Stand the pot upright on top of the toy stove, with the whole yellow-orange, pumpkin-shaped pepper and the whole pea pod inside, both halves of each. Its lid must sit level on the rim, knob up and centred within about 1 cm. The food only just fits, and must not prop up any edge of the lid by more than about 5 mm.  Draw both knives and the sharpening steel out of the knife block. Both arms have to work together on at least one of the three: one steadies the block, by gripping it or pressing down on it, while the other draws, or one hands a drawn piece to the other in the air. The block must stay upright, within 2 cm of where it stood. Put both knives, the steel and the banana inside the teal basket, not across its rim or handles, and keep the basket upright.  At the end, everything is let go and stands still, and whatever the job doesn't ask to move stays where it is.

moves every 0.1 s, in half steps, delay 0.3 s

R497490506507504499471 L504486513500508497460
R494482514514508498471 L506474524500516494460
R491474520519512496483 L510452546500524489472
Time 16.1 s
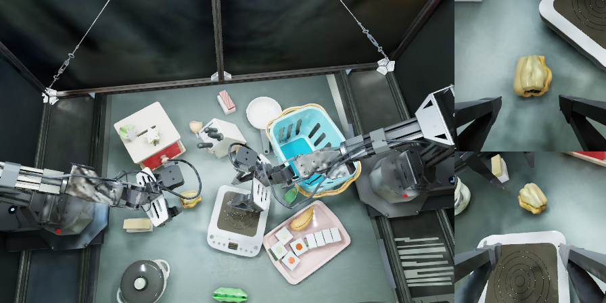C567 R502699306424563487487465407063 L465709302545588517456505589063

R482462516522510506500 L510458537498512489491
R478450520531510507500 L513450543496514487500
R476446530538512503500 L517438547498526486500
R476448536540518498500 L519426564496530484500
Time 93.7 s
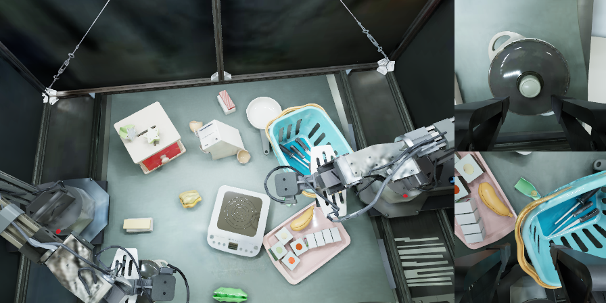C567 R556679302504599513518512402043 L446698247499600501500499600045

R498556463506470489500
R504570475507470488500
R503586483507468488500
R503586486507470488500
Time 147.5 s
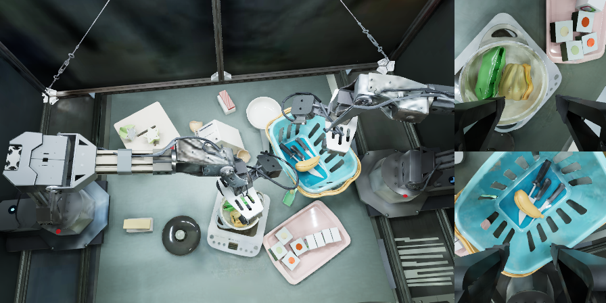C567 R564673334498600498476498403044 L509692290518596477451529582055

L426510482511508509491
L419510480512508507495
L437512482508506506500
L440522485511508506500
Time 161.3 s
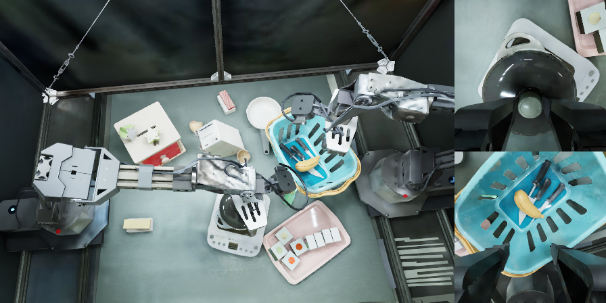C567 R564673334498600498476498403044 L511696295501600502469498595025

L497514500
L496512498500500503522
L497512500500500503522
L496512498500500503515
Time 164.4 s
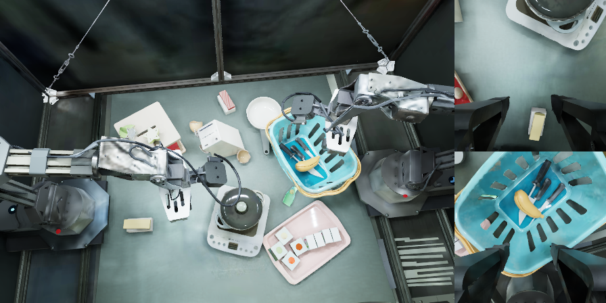C567 R564673334498600498476498403044 L470681298502600502482498598045

L446496504499504501500
L439498502500506503500
L438496504
L448500502500504503500
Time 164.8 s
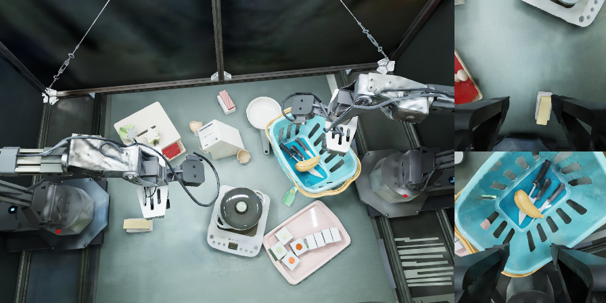C567 R564673334498600498476498403044 L459679299502600502486499599045

L457502504
L465502503500504503500
L470502503
L476502501
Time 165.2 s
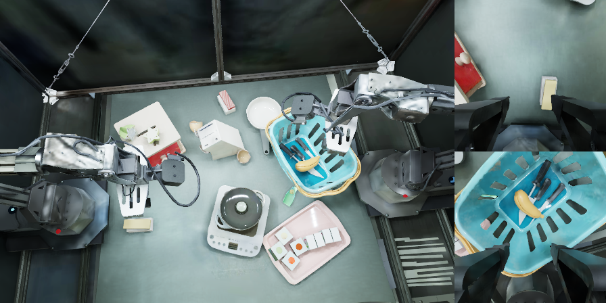C567 R564673334498600498476498403044 L450678299503600502489498599045

L480504502
L487506501
L497502503
L504498502
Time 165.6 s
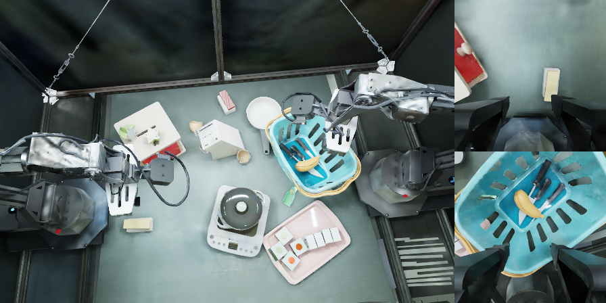C567 R564673334498600498476498403044 L446677299503600502490498600045

L507494502
L511490500
L511492500
L510496502
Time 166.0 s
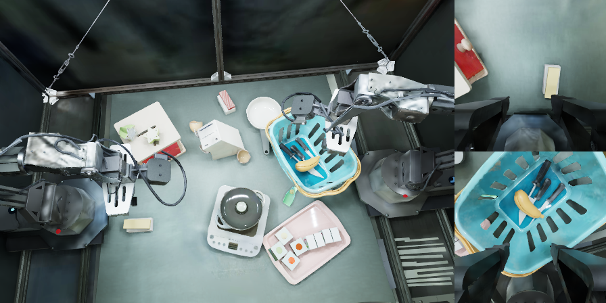C567 R564673334498600498476498403044 L444676300503600502490498600045

L508500500
L508500500
L508500500
L508500500
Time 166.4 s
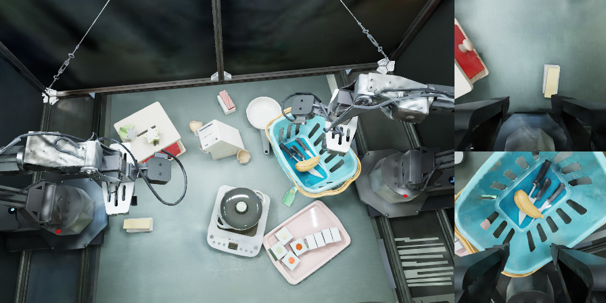C567 R564673334498600498476498403044 L445675300503600502490498600045

L508500500
L506500500
hold
hold
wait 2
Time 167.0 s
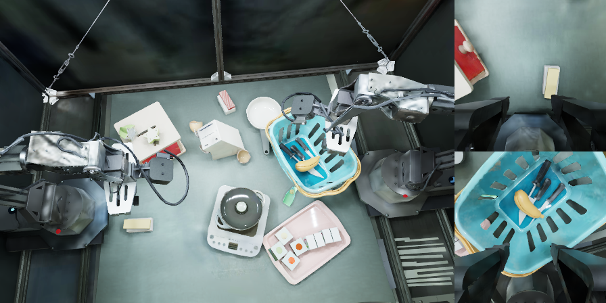C567 R564673334498600498476498403044 L446676300502600502490498600045

hold
hold
hold
hold
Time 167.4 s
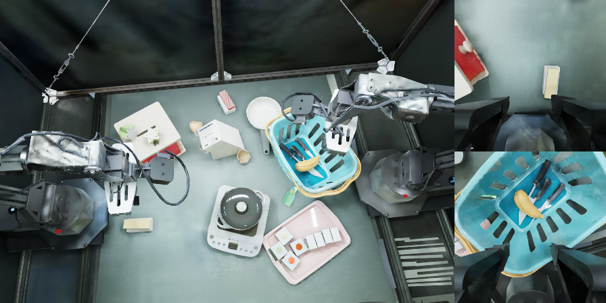C567 R564673334498600498476498403044 L446676300502600502490498600045

hold
hold
hold
hold
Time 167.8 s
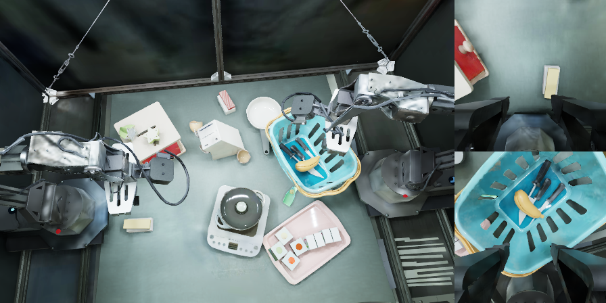C567 R564673334498600498476498403044 L446676300502600502490498600045

hold
hold
hold
hold
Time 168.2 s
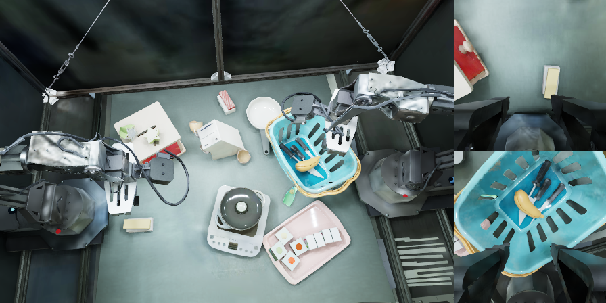C567 R564673334498600498476498403044 L446676300502600502490498600045

done
